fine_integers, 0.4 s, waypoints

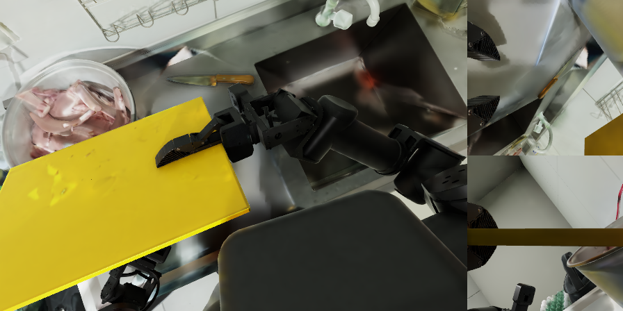R 263 123 314, 1 100 1, -61 1 -79, 8. L 213 174 68, 65 -70 -30, -34 -62 70, 46. Camera 159 34 780, 14 -6 -99, -39 -92 0
26266,12265,31362,-15004,5141,5053,824,21298,17388,6797,20059,135,10027,4563

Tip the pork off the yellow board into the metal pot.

28172,9322,30425,-15136,3663,2613,0,21300,17394,6802,20111,67,9993,4424
